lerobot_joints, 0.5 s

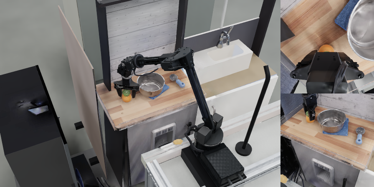R joints 24 28 3 3 53 56, 349 153 33, 1 0 -100, -55 -83 0, 45. Camera -556 498 985, 65 -29 -70, -41 -91 -1
{"j1.pos": 24.5, "j2.pos": 27.7, "j3.pos": 3.2, "j4.pos": 3.0, "j5.pos": 53.4, "j6.pos": 55.9, "grip.pos": 86}

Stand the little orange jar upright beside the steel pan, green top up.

{"j1.pos": 24.7, "j2.pos": 24.4, "j3.pos": 2.1, "j4.pos": 2.9, "j5.pos": 58.5, "j6.pos": 56.2, "grip.pos": 90}
